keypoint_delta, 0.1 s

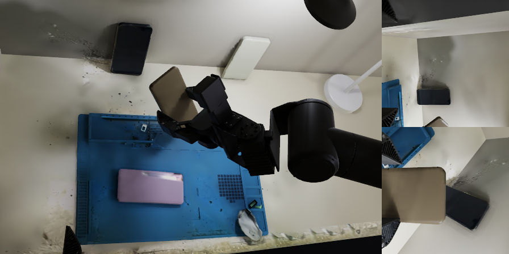R 207 711 382, -40 69 61, 68 -22 70, 74. L -40 608 107, 0 23 97, 100 0 0, 108. Camera 846, 29 87 40, 95 -32 0

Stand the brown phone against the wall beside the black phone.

R502516508526470556481490489
